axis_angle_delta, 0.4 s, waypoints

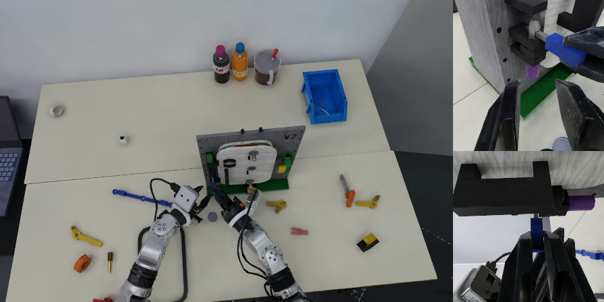R 394 46 137, 83 56 -2, -3 1 -100, 9. L 402 76 110, 68 -63 -37, -68 -73 0, 28. Camera 79 22 1017, 44 -2 -90, -8 -100 -2

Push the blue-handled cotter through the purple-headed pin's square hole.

right position: -0.2 0.1 0.2; rotation: -0.81 0.31 -0.50 2.1; gripper: 0.0
left position: 0.0 0.0 0.0; rotation: 0.25 0.89 0.39 0.1; gripper: 2.9
